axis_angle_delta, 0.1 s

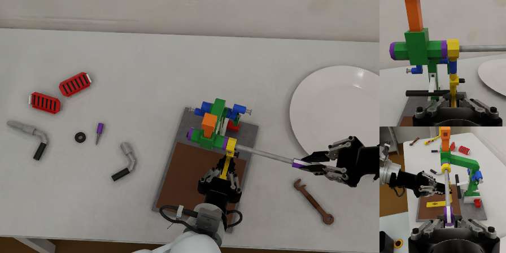R 442 -204 237, 15 69 -71, 98 -21 0, 18. L 485 -60 133, 90 -19 -40, -21 -98 0, 12. Camera 113 -1 1092, 42 3 -91, 8 -100 0

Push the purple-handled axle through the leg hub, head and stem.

right position: 0.2 0.5 0.0; gripper: 0.0
left position: -0.1 0.0 -0.1; rotation: 0.70 0.05 0.71 0.1; gripper: 0.0
